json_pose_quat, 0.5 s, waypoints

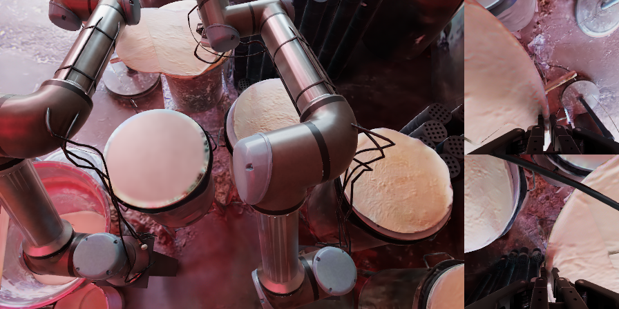R 695 45 1016, 28 -4 -96, 18 98 1, 9. L 759 403 1007, 28 -5 -96, 17 99 0, 10. Camera -31 -34 1775, 39 1 -92, 6 -100 1
{"right": {"position": [0.695, 0.045, 1.016], "rotation": [0.143, 0.088, 0.986, -0.008], "gripper": 0.009}, "left": {"position": [0.759, 0.403, 1.007], "rotation": [0.144, 0.083, 0.986, -0.013], "gripper": 0.010}}

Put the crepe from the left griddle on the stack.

{"right": {"position": [0.729, 0.040, 0.990], "rotation": [0.137, 0.087, 0.987, -0.012], "gripper": 0.000}, "left": {"position": [0.793, 0.399, 0.983], "rotation": [0.140, 0.086, 0.986, -0.009], "gripper": 0.000}}
